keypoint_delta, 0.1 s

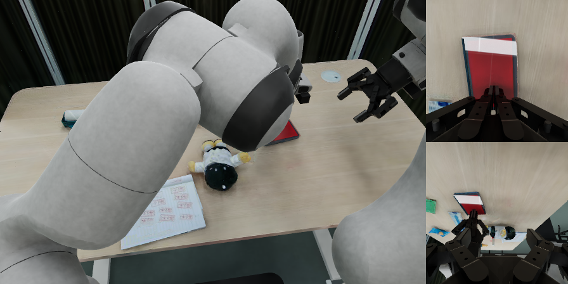R 363 573 639, -69 71 -14, 20 1 -98, 85. L 176 707 692, 1 100 0, 20 0 -98, 1. Camera 740, -1 74 67, 100 1 0

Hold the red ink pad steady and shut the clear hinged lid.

R502504504501502504503501495 L499505494499500504500500495
